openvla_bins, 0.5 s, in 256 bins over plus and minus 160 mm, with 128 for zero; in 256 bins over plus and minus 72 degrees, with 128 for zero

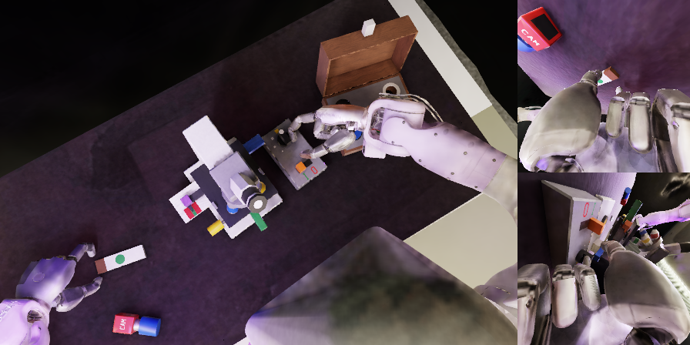R 92 -59 914, -68 62 39, 37 75 -54, 36, tips -58 -72 198, -52 -113 197, -28 -76 100, -9 -79 93, 10 -87 83. L -366 210 895, 24 11 96, -32 -93 19, 47, tips -55 68 199, -53 124 199, -23 75 103, -3 77 97, 16 85 87. Camera 952, 0 -20 -98

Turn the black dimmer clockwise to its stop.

132 124 126 128 128 128 212 122 145 130 120 111 130 128 128 128 128 128 128 128 128 128 128 128 128 128 128 128 133 128 128 128 128 128 128 128 128 128 128 128 128 128 128 128
